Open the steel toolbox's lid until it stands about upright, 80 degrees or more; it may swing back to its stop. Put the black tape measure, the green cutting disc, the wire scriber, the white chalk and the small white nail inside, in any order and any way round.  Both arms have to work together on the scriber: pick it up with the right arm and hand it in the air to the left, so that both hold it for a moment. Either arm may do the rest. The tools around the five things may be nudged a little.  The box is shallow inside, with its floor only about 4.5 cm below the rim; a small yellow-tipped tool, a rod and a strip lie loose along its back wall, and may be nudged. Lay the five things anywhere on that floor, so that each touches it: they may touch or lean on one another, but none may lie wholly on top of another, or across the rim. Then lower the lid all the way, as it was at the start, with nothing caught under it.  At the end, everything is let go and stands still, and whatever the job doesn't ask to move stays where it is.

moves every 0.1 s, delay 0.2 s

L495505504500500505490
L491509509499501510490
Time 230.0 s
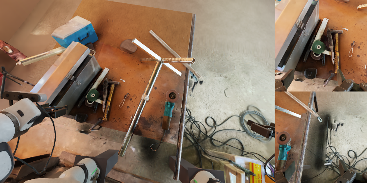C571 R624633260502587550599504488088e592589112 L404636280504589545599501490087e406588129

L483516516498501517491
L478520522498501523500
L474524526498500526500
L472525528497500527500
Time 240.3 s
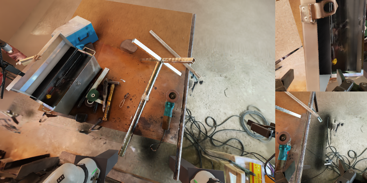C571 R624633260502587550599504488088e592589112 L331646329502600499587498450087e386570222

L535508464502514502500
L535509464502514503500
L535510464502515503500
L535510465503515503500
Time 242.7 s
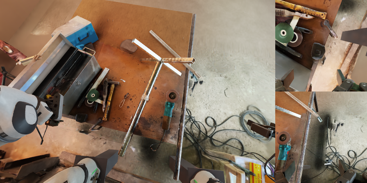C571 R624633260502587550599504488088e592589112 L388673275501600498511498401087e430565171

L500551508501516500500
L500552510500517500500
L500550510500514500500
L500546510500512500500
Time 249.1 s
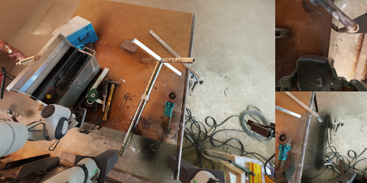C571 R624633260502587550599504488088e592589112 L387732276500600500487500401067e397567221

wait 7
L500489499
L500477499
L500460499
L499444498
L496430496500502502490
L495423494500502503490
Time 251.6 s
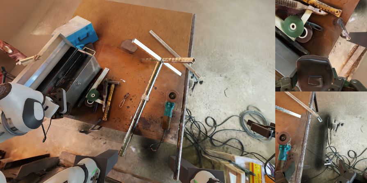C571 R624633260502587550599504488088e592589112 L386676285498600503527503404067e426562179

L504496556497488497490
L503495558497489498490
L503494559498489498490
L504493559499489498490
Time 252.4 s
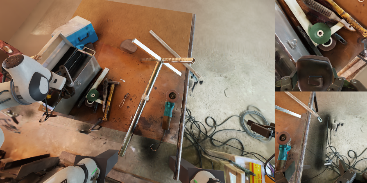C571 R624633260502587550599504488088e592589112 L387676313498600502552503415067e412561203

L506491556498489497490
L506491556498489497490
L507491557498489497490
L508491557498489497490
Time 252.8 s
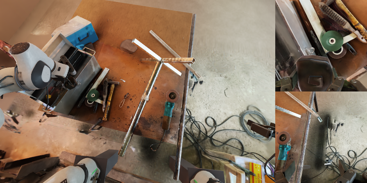C571 R624633260502587550599504488088e592589112 L387676327498600502563503422067e404564215

L509490557498489497490
L509490557499489497490
L507489556499489498490
L506489556499488498490
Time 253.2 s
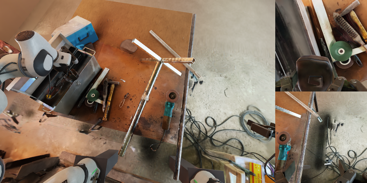C571 R624633260502587550599504488088e592589112 L388677342498600501572502431067e397569226

L505489555498488498490
L505489556498488498490
L505489556498488498490
L505490557499488498490
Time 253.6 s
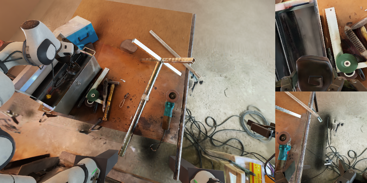C571 R624633260502587550599504488088e592589112 L388677356498600501580502440067e394577238

L505496554499489498490
L505502551499489498490
L505514539499493497490
L504520528499496497490
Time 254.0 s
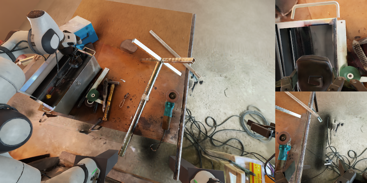C571 R624633260502587550599504488088e592589112 L389678370498600501587502451067e393588250

L504517517499498497490
L503513510
L503506508
L503502508
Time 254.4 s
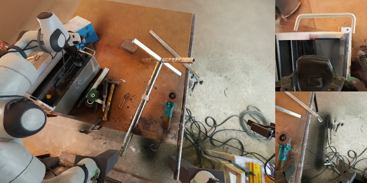C571 R624633260502587550599504488088e592589112 L389687376499600499590501456067e394598258

L504499508
L504498507e504501502
L505497507
L506497506
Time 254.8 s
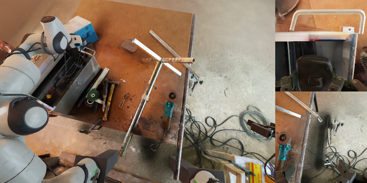C571 R624633260502587550599504488088e592589112 L389692377499600498590500456067e393600259

L509497505502501497490
L509498505502501497490
L509498505502501496490
L509498505502501496490
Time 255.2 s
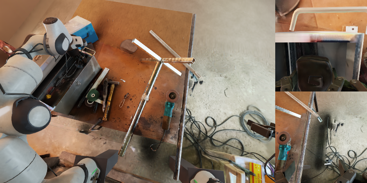C571 R624633260502587550599504488088e592589112 L388694377497600499590502456067e394601260

L509498505502501496490
L509498505502501496490
L509498505502501496490
L509498505502501496490
L509498505502501496490
L509498505502501496490
L509498505502501496490
L509498505502501496520
L509498505502501496520
L509498505502501496520
L509497504501501496515
L508496501500501496500
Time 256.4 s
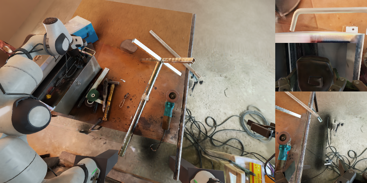C571 R624633260502587550599504488088e592589112 L388695378497600499590503456079e394601260

L507495500500501497500
L505495500
L503495500
L501495500
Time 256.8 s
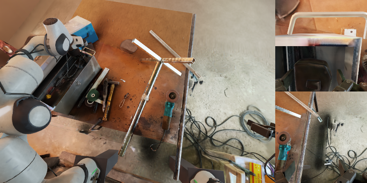C571 R624633260502587550599504488088e592589112 L390695378499600500590501456087e394601260

L500495500
L500496499
L500497498
L500498498
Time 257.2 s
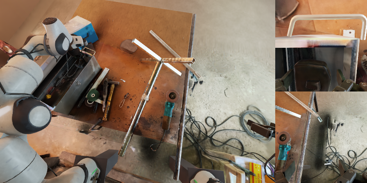C571 R624633260502587550599504488088e592589112 L390694379500600501589500455087e394601260

L500499497
L500486497
L500471497
L503452494
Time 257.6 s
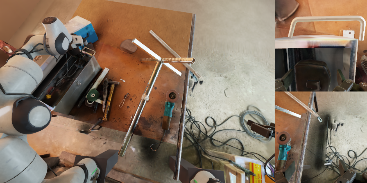C571 R624633260502587550599504488088e592589112 L390694379500600501589500455087e394601260

L506439490
L513448480502499504500
L520463471503499508500
L526484461503498510500
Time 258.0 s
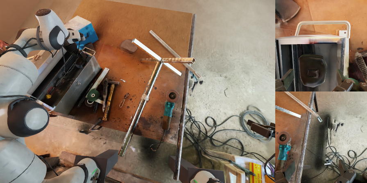C571 R624633260502587550599504488088e592589112 L392681378500600501589500455087e396597257

L528499456504497512500
L527505453505497514500
L524506452506497515500
L522505452506497515500
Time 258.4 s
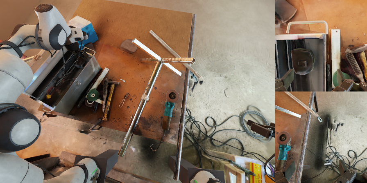C571 R624633260502587550599504488088e592589112 L401673370495600503589506454087e400585249

L521504452507497515500
L519506453507498514500
L519508454508498514500
L517513455508498514500
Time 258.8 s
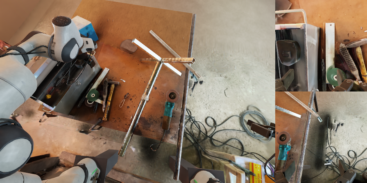C571 R624633260502587550599504488088e592589112 L410674358484598506588517455087e405576239

L516516457509498514500
L514520458509498513500
L513523460510498513500
L511526462509499512500
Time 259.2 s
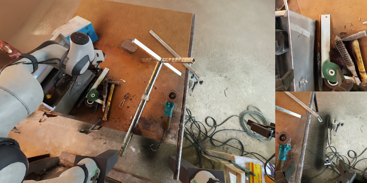C571 R624633260502587550599504488088e592589112 L417678346472595511585530457087e410570230

L510528464509499512500
L510529465509500511500
L510530467509500511500
L510530467509500510500
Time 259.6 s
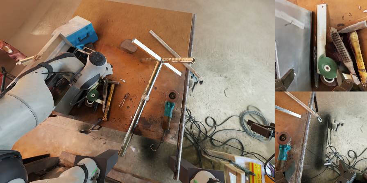C571 R624633260502587550599504488088e592589112 L421687334461591515581542460087e413568226

L511530468509500510500
L512530469509500509500
L513532469509500509500
L510524479507501506500
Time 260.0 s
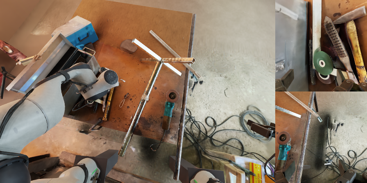C571 R624633260502587550599504488088e592589112 L424697324451585519576553463087e416568225

L508525482507500507500
L505523486506500507500
L504524488507500508500
L505520491505500506500
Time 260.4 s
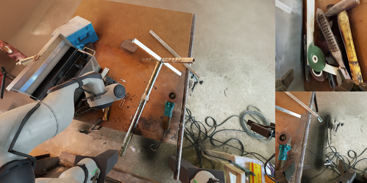C571 R624633260502587550599504488088e592589112 L426704316445580523572560466087e418568226

L502519496504500504500
L499517501504501502500
L496515504504501501500
L495515505504501500500
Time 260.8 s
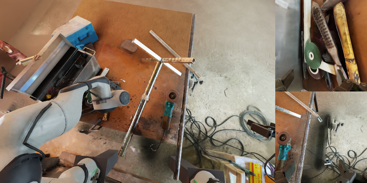C571 R624633260502587550599504488088e592589112 L427709312441577525569564467087e420570229

L495515504503500500500
L495515504503500500500
L496516505503501499500
L497516506503501499500
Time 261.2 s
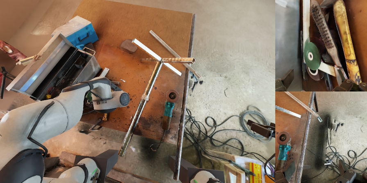C571 R624633260502587550599504488088e592589112 L425711312440576525568565467087e420571231

L498513506503501499500
L500511506503501498500e504504506
L502509506504501498500
L503508506504501498500
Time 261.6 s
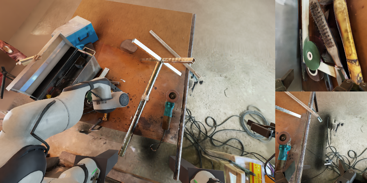C571 R624633260502587550599504488088e592589112 L423713312439575524568566467087e420572233

L505507505504501499500
L506507505504501498500
L505506504503501499500
L502505502
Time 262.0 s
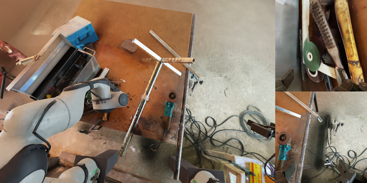C571 R624633260502587550599504488088e592589112 L423714313439575525568566468087e421572233

L500503501
hold
hold
hold
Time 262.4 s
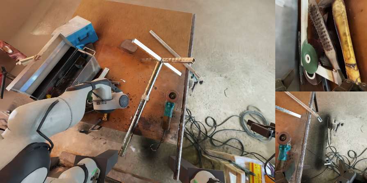C571 R624633260502587550599504488088e592589112 L424716313440575527568566469087e421573234

hold
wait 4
L498502502500498500460
L495505503500496500460
L492508505500494500460
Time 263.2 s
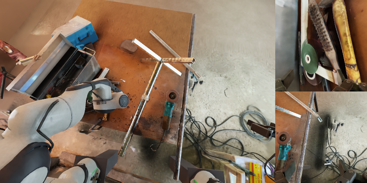C571 R624633260502587550599504488088e592589112 L424716313440575527569566469087e421573234

L490512505499493500464
L490513504499492500480
L493512502498493500487
L493511500498493500500
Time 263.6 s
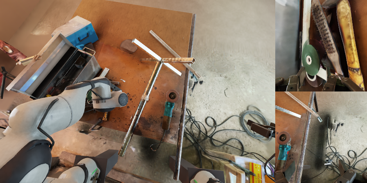C571 R624633260502587550599504488088e592589112 L422716315440575526570566472040e421574235

L493510500498493500500
L492509499498492501500
L491509499498492501500
L493508498497493501500
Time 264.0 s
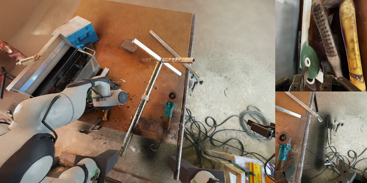C571 R624633260502587550599504488088e592589112 L421719317439575525571566475033e421576238

L495507496497494500500
L496505495497495500500
L497503494497495500500
L497502494497495500500
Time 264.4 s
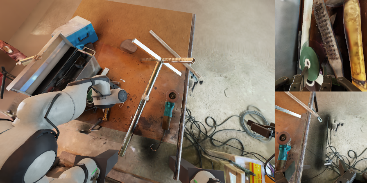C571 R624633260502587550599504488088e592589112 L420721318438575523572566477033e421577240

L498502493498496501500
L498502495498497501500
L500502496
L501501498
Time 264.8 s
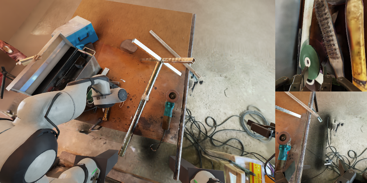C571 R624633260502587550599504488088e592589112 L419721317437575521572566479033e421578240

hold
hold
hold
hold
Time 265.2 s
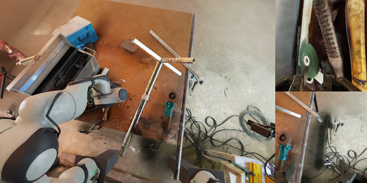C571 R624633260502587550599504488088e592589112 L419721316437575519572566480033e421578241

L498501500
L496503501
L495505501
L493508502
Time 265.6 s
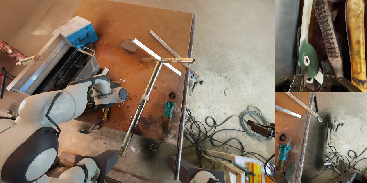C571 R624633260502587550599504488088e592589112 L419721316437575519572566480033e421578241

L493510503
L492511505
L492511506
L492511508
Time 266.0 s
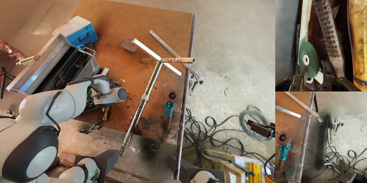C571 R624633260502587550599504488088e592589112 L417723316436575517572566480033e420579242

L491511509501503500500
L491511509502503500500
L491512509502503499500
L491512509502503499500
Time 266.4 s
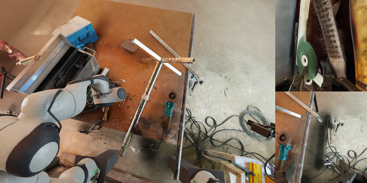C571 R624633260502587550599504488088e592589112 L415725316436575516572566480033e420580244

L493510509503503499500
L496507509503503499500
L498505508503503499500
L500504508503503499500
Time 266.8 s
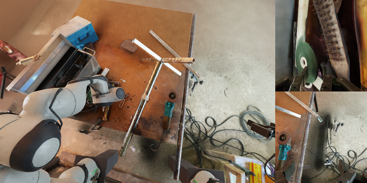C571 R624633260502587550599504488088e592589112 L413728316436575515572566479033e419582246

L500503507503503499500
L498503507503503499500
L497503506503502499500
L495502503
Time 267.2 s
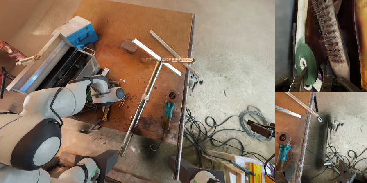C571 R624633260502587550599504488088e592589112 L413728317436575516572566478033e419582246

L495501502
L494501502
L494501502
L495501501
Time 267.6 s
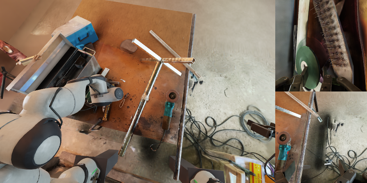C571 R624633260502587550599504488088e592589112 L411728319437575517572566478033e419582246

L497501500
hold
hold
hold
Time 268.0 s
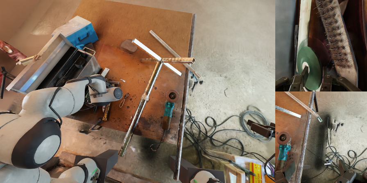C571 R624633260502587550599504488088e592589112 L410728319437575518572566478033e418582246

hold
L499501498
L499500497
L500500497500500500466
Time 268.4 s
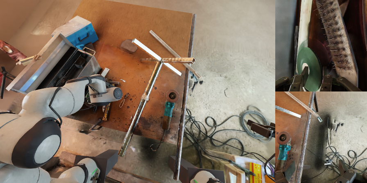C571 R624633260502587550599504488088e592589112 L410729320437575519572566479033e418582246

L500499498500500500466
L500499498500500500467
L500499498500500500478
L500500497499500500479
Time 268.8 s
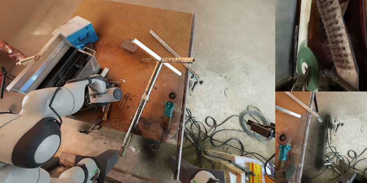C571 R624633260502587550599504488088e592589112 L410729320437575519572566479021e418582246

L501501497499500500479
L501501496
L501501496
L501501496
L501501496
L501501496
L501501496
L501501496
L501501496
L501501496
L501501496
L501501496
L501502496
L499495497500500503490
L497488497501500507490
L495477498503500512490
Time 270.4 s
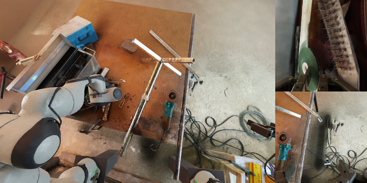C571 R624633260502587550599504488088e592589112 L410728320437575519572566479019e419582246

L494468498504499517481
L496459498505499518484
L499454498505500517487
L507445497504500512491
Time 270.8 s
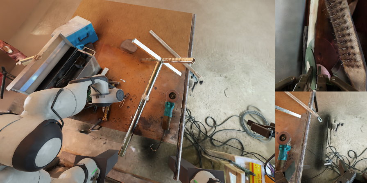C571 R624633260502587550599504488088e592589112 L408723320429567521565574481010e421581245

L514438496502500507495
L515430493502491504500
L512425488500483502500
L511419488499477502500
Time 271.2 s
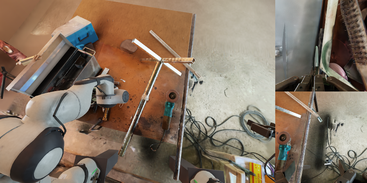C571 R624633260502587550599504488088e592589112 L409712320422558524556581485003e424579241

L512418491498475501497
L511422492498474501497
L510427492497473500497
L502437491497473499497
